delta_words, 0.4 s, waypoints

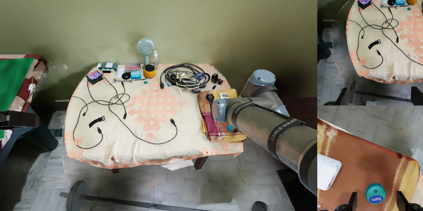R 359 711 435, 0 100 -1, 36 -1 -93, 60. L -324 341 213, 0 88 48, 100 -2 5, 88. Camera 762, 0 79 62, 100 0 0

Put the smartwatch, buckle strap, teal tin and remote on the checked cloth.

R left 31 up 145 near 23 tipaway 7 ccw 19 tipright 2 close 1
